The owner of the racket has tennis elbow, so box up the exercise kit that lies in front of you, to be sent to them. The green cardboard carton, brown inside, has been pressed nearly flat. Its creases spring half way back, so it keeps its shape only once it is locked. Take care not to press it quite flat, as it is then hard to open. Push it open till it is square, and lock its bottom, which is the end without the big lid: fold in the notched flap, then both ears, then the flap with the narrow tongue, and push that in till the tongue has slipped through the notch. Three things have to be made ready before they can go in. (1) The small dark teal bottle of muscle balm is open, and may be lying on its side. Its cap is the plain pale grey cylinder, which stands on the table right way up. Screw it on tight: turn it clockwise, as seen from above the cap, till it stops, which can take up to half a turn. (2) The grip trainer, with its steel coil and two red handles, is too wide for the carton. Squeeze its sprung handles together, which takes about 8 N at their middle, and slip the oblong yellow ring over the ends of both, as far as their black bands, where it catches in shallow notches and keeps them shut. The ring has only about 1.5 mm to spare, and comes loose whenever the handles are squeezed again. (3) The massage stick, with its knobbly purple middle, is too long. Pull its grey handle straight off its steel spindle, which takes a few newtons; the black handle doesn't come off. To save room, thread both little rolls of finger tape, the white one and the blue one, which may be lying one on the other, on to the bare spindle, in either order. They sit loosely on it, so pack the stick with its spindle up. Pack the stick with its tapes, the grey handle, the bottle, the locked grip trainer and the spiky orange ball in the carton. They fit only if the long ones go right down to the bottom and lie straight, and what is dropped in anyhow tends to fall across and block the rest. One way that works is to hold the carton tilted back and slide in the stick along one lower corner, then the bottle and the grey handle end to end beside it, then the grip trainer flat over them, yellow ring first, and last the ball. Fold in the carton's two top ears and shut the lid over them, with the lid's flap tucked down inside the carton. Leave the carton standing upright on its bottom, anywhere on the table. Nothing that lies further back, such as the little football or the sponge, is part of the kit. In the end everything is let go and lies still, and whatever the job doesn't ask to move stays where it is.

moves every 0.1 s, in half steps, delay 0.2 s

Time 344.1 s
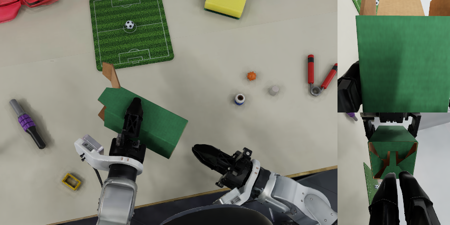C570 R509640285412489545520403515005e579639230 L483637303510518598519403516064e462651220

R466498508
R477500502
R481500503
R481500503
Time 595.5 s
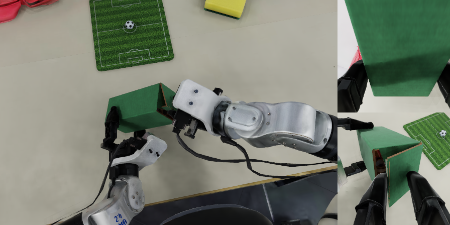C570 R500636303432559544540480589024e572611273 L478656306496517598560579489064e445637237

R498506491
R498506491
R496506491
R496506491
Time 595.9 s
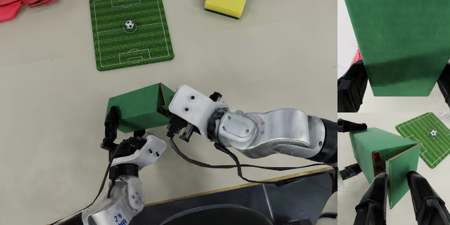C570 R500636304435557550546476586024e571612273 L478656307496517598560579489064e445637237

R495506493
R495506493
R495506493
R495506493
R496506491
R496506491
R495506493
R495506493
R495504493
R496506491
R496506491
R495504493
R495504493
R495506493
R495504493
R494506489489486502510
R492506486481476505510
R491504484475468505506
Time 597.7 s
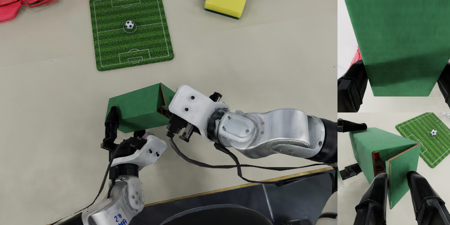C570 R500637303434558548544478587028e571611273 L478656306496518598560579488064e445637237

R489504482472464507500
R488506479472462507500
R486508477472462507500
R482512478477470506500
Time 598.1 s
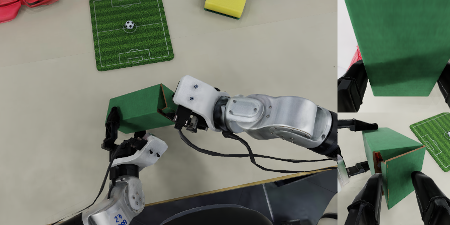C570 R500637303427561532532489594034e572610273 L478656306497518598560579488064e445637237

R479516482481476505500
R483512485487486502500 L500496502
R486508485493490503500 L501494504
R511488484495492503500 L504492503
